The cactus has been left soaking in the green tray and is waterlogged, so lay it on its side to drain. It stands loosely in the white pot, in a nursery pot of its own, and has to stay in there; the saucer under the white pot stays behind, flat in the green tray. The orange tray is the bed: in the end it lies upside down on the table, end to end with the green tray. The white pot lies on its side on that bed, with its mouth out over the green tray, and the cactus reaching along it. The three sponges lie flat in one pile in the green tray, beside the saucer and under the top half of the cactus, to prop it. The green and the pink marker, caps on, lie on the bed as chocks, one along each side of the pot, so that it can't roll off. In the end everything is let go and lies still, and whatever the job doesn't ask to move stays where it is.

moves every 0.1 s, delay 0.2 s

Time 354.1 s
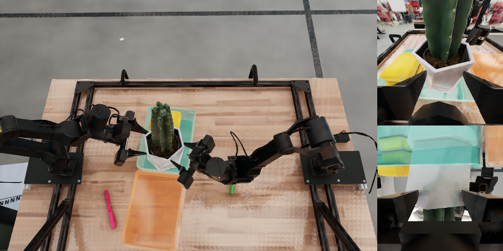C563 R480722341418525551448502415071 L455721349589545492491500400072

R495472503499500504500 L505474499501502497500
R496477502499500503500 L505478499502501496500
R496485501500500503500 L504486498502501496500
R496491501500500503500 L504491499501502497500
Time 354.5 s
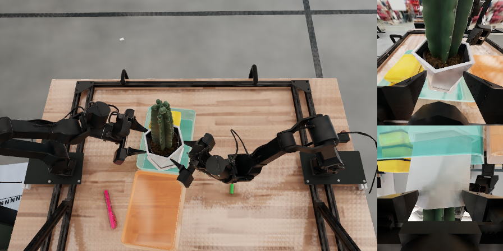C563 R480719342418525552448504415071 L455717350589546492491500400072

R496491501499500503500 L504491499501502497500
R496491502499500503500 L504492499
R496491501499500503500 L504491498501501497500
R496491501499500503500 L504492499
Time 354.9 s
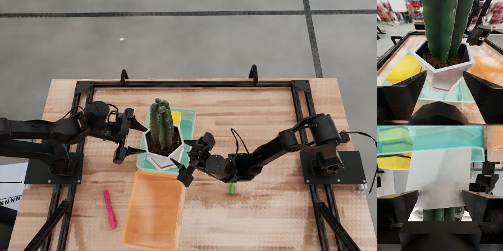C563 R480719342418525552447504415071 L455717350589545492491500400072

R495491501499500503500 L504491499501502497500
R495491501500500503500 L504492498501502498500
R496491501500500503500 L504491498501501498500
R496490501499500504500 L504492498501501497500
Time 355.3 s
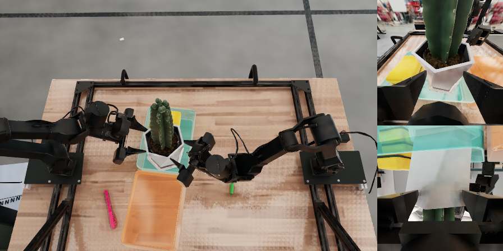C563 R480719342418525552447503415071 L455717350589546492491500400072

R496491501499500503500 L505491499501502497500
R496491501 L504492499501502497500
R496491501499500503500 L504491499501501497500
R496491501499500504500 L504492498501501497500
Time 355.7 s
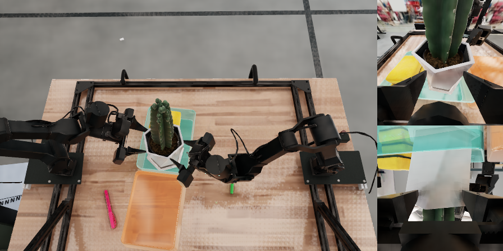C563 R480719342418525552447503415071 L455717350589546492491500400072

R496491501500500503500 L504492498501502497500
R496491501 L504492499501502497500
R496483502 L504483499501501497500
R497475502499500503500 L503475498
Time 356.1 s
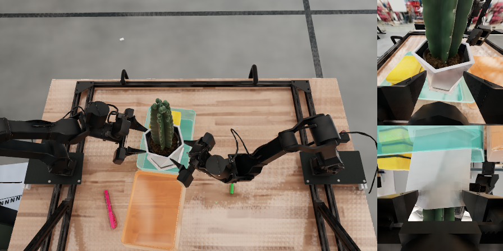C563 R480719342418525552447503415071 L455717350589545492491500400072

R497470501499500503500 L503471498
R497470501499500503500 L503472498
R497472501 L503472498
R497472502500498503500 L503472497501501498500
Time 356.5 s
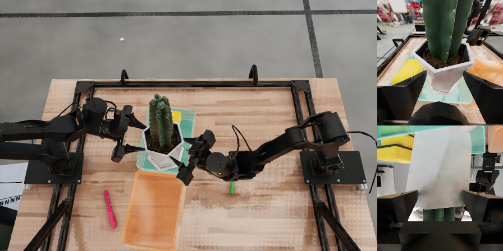C563 R480711342418525552447503415071 L455710349589545492491500400072

R497473499499497503500 L502474495500499498500
R498475497498497503500 L501476492499498498500
R496478492495497503500 L501480486496498498500
R496482488493496503500 L500482483494498498500
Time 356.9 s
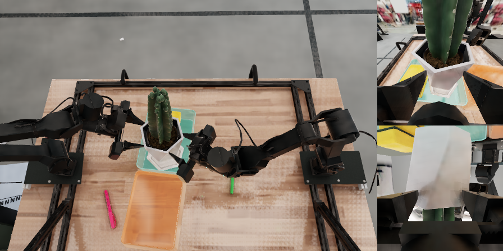C563 R480704341417525549450503414071 L455702348589545494494499400072

R495483484490495504500 L499486478491498499500
R494484482489495504500 L499486476490497499500
R494485479487495504500 L499487473487497499500
R494485478485495505500 L498486473484496499500
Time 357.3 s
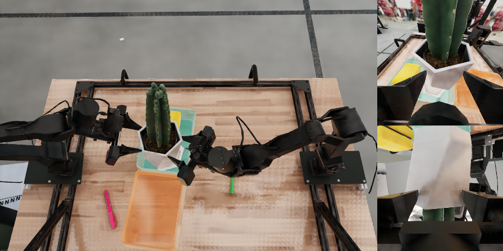C563 R479700335414529542454492411072 L454699341588546494499487401072

R493485479482494506500 L498486473482496500500
R493485480481494506500 L498486474481496500500
R493487482481495506500 L499487476482496501500
R493488483482495506500 L499489478482496501500
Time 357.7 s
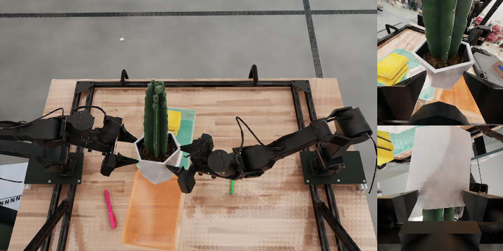C563 R478697326410534529461470413072 L452697330587547489507465407072

R493490486482495507500 L499490481482496501500
R493491488482495507500 L499492483481496501500
R493493491481496507500 L499494486481497501500
R493493493481497508500 L500496489482497501500
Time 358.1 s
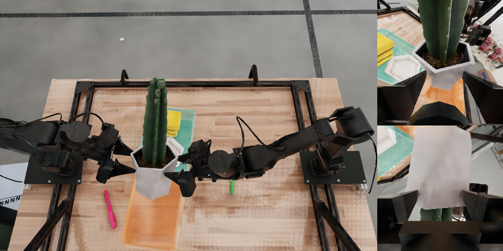C563 R476697319407535515468447422072 L451696322586548482514444419072

R493495497482497508500 L501498493482498501500
R493496499482497508500 L501499496482498501500
R493496502482498507500 L501502501483498501500
R493498504482498507500 L501501504483499500500
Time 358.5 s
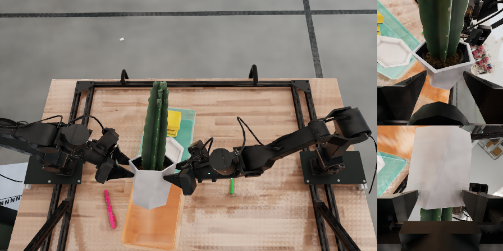C563 R475700316405531503474427437072 L450698318584547472521426436072

R493498509481499507500 L502502507483500500500
R494497511481499506500 L502504510483500499500
R494498513482499505500 L503504513484500499500
R495499515482500505500 L504505515484500499500
